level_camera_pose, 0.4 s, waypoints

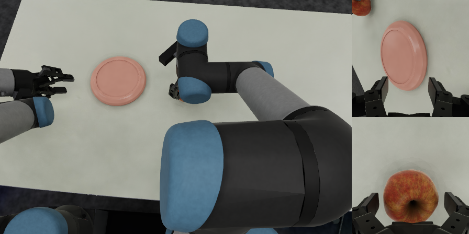R 50 834 430, 0 100 0, 68 0 73, 85. L -333 775 409, 67 67 33, -60 75 -30, 52. Camera 890, 2 93 36, 100 -2 0
R512708358500600500568500573085 L417694352567567533440575470052

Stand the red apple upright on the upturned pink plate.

R512712357500600500568500573085
